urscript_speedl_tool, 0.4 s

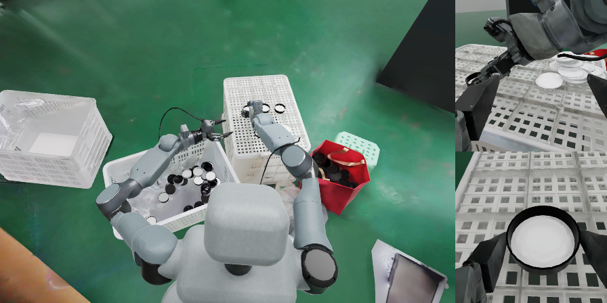R 145 1125 1013, -14 58 80, 98 0 17, 65. L 29 1015 805, 90 7 44, 44 0 -90, 78. Camera 1496, 2 84 54, 100 -2 0

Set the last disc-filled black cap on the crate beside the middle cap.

speedl(in_tool([0.044, 0.014, -0.095, 0.00, -0.01, -0.01]), a=5) # right
rq_move(63) # right
speedl(in_tool([0.000, 0.000, 0.000, 0.00, 0.00, 0.00]), a=5) # left
rq_move(59) # left
